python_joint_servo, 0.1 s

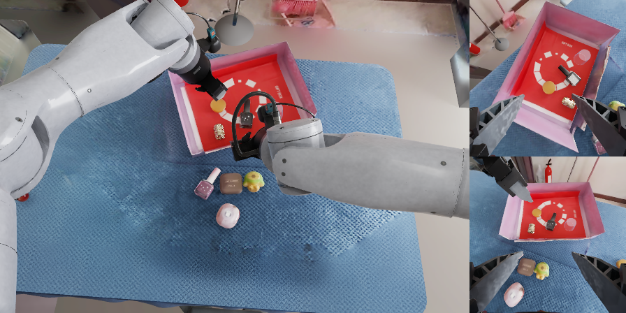R joints -1 -46 -22 -116 126 16 -53, 437 -60 153, 50 17 -85, 32 -95 0, 82. L joints 11 -70 6 -53 -69 55 -20, 582 64 123, 23 -24 -94, -71 -70 0, 82. Camera 103 -28 841, 39 3 -92, 6 -100 0
right.servo_j([-0.020, -0.807, -0.386, -2.017, 2.191, 0.277, -0.924])
right.gripper.move(0.082)
left.servo_j([0.184, -1.218, 0.101, -0.931, -1.199, 0.960, -0.350])
left.gripper.move(0.082)

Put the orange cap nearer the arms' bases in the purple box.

left.servo_j([0.154, -1.180, 0.129, -0.983, -1.251, 0.960, -0.330])
left.gripper.move(0.083)
